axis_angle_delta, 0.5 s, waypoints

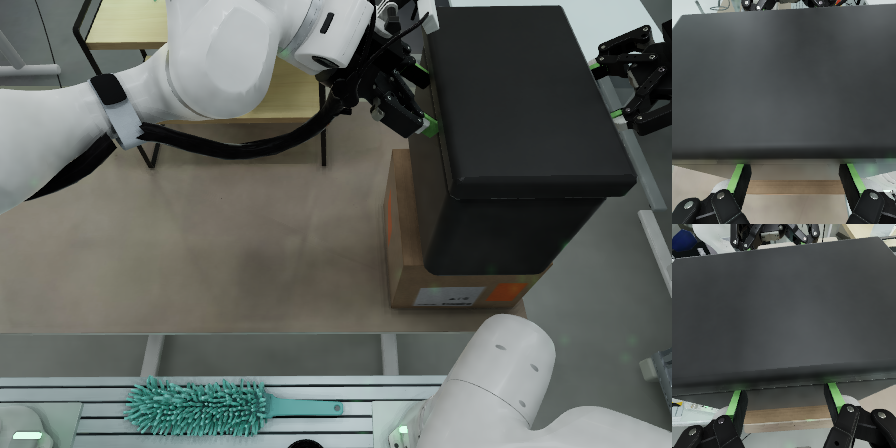R 338 -543 408, 0 81 -58, 100 0 -1, 82. L 338 -349 405, -1 -80 -60, -100 0 1, 82. Camera -99 -217 839, 52 -1 -86, -1 -100 0

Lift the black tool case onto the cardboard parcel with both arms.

right position: 0.1 0.0 -0.8; rotation: 0.94 -0.27 0.23 1.2
left position: -0.1 -0.1 -0.6; rotation: -0.91 -0.41 -0.02 1.6
